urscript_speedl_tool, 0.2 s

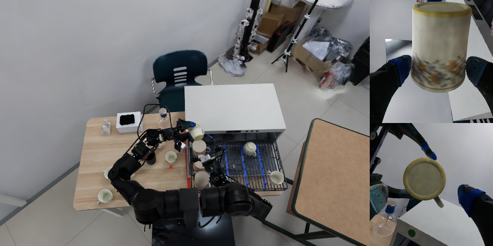R 47 900 428, -41 -37 83, 89 -35 29, 80. L 23 894 477, 94 15 31, -12 98 -13, 64. Camera 1263, -2 87 49, 100 2 0

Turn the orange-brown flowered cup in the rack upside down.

speedl(in_tool([-0.003, 0.002, 0.076, -0.02, 0.00, 0.00]), a=5) # right
rq_move(35) # right
speedl(in_tool([0.000, -0.002, 0.000, 0.00, 0.00, 0.00]), a=5) # left
rq_move(190) # left
